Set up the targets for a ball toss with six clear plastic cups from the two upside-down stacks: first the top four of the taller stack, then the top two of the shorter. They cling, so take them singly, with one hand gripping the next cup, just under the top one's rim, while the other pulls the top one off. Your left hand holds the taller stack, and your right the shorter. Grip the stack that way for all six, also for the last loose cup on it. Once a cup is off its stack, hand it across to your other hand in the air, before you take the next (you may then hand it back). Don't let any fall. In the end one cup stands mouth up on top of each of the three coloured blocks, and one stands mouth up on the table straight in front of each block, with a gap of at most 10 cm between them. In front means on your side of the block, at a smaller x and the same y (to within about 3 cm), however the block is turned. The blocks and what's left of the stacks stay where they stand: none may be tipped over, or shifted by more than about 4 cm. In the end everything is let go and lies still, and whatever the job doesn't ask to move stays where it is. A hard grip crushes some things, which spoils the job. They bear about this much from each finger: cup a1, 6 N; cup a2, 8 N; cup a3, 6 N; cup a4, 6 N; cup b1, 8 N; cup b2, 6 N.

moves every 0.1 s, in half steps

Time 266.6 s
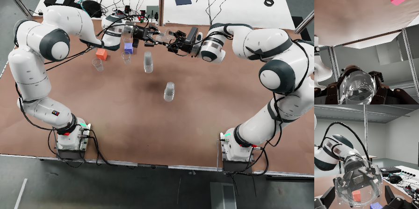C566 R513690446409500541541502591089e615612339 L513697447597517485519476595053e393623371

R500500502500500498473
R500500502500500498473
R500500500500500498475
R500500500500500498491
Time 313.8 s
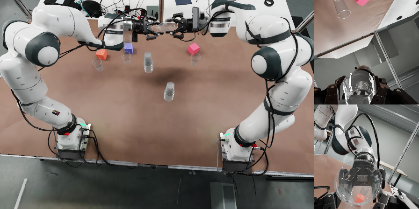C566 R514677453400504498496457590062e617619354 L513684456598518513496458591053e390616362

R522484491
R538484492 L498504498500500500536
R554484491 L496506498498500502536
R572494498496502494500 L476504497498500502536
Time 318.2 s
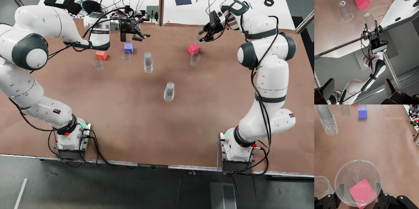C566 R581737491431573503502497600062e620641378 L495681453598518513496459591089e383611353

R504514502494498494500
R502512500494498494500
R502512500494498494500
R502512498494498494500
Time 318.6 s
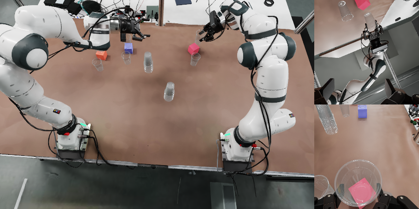C566 R581738492432573503502498600062e620642379 L495681453598518513496459591089e383611353

R502512498494498496500
R500510498
R498506498
R496502498
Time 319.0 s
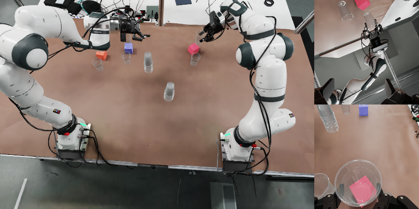C566 R581739492433574501501500600062e620644380 L495681453598518513496459591089e383611353

R496498498
R498496498
hold
R502498498
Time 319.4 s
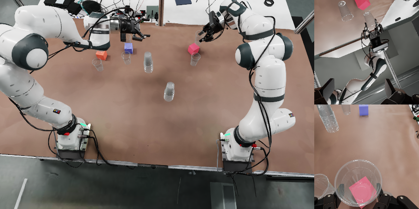C566 R581739492433575500501500600062e619644380 L495681453598518513496459591089e383611353

R502498498
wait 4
R488512497502500502500
R476524497
R474524497
R472530499
R476532505506502502500
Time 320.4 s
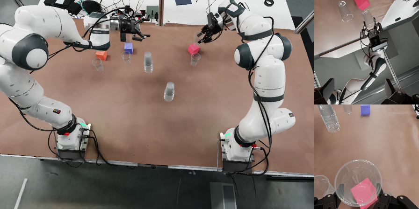C566 R579742490434575499500501600062e618645380 L495681453598518513496459591089e383611353

R482534507506502502500
R486536509506502502500
R488526509508502504500
R491524510508502504500
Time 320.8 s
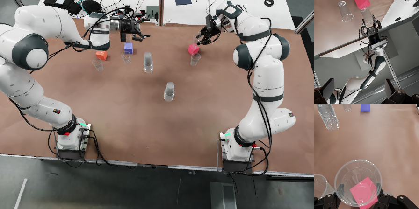C566 R578746490434575499501502600062e618646381 L495681453598518513496459591089e383611353

R491522510508502504500
R491522510508502504500
R489524511508502506500
R489526511508500506500
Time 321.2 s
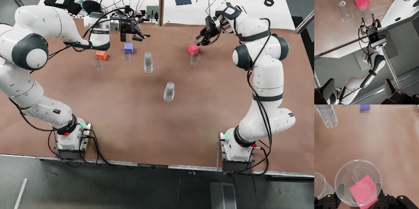C566 R578748490435576499501502600062e617647381 L495681453598518513496459591089e383611353

R489526511508500506500
R489518513508502506500
R489512515508502506500
R489508515508502506500
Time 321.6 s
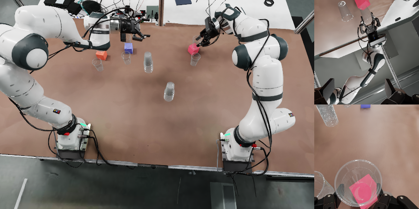C566 R578750489435576499501502600062e617648382 L495681453598518513496458591089e383611353

R489506515508502506500
R489506515508502506500
R489506515508502506500
R491508510508500506500
R494508504504500504500
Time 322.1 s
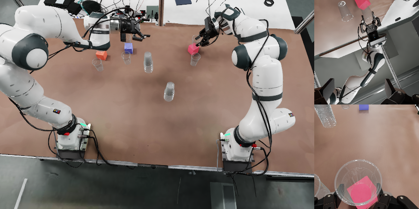C566 R576750491433574501501499600062e617648382 L495681453598518513496458591089e383611353

R498506502
R502504500
R502504500
hold
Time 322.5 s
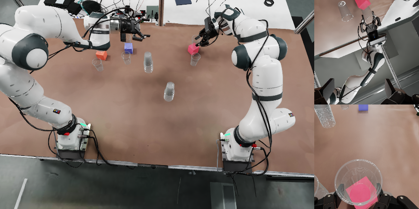C566 R576750491433574502501499600062e617648382 L495681453598518513496458591089e383611353

hold
hold
hold
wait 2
R500494500
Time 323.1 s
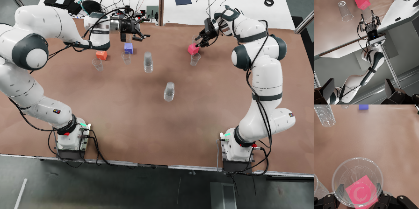C566 R576752491433574502501499600062e617649382 L495681453598518513496458591089e383611353

R500490502
R500488502
R500488502
R500488502502500500527
R500490500502500500527
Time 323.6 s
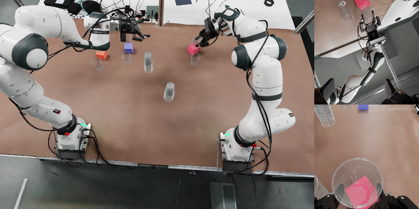C566 R576751491433574502501499600070e617649382 L495681453598518513496459591089e383611353

R500492500500500500525
R502498498500500500513
hold
R502504496
R502504496
R500504496
R500504496
R500502496
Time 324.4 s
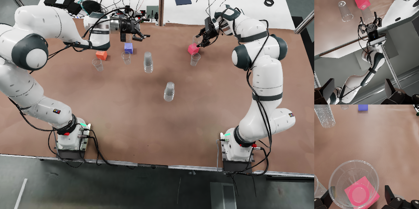C566 R577751491433574502501498600089e617648382 L495681453598518513496458591089e383610353

hold
R516482497
R534462498
R552436497
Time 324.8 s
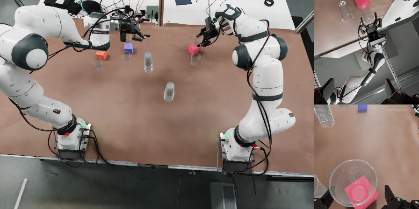C566 R578749492433574503502498600089e618647381 L495681453598518513496458591089e383610353

R566416493
R567394487
R563382483
R549384482496498496500
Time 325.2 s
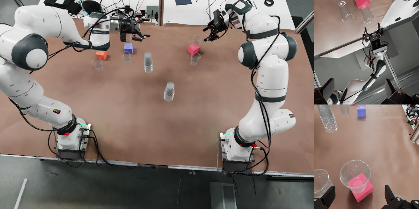C566 R587734493431573504501496600089e622641379 L495681453598518513496458591089e383610353

R535392482494498494500
R521430483494500494500
R511466485492500494500
R507496488492502494500
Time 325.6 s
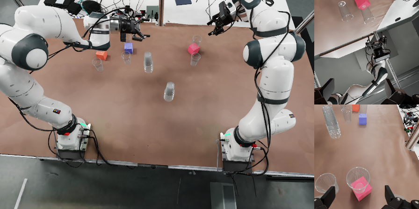C566 R590721492431572504501495600089e624636375 L495681453598518513496458591089e383610353

R507510488492502494500
R507510490492502492500
R508506492492502492500
R504502496494500494500
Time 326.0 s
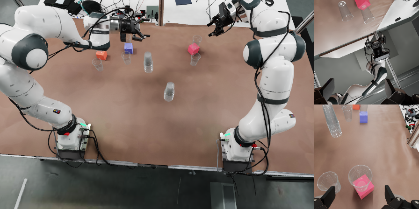C566 R591723491432573503501497600089e624636375 L495681453598518513496458591089e383610353

hold
hold
R500496504
R500498504
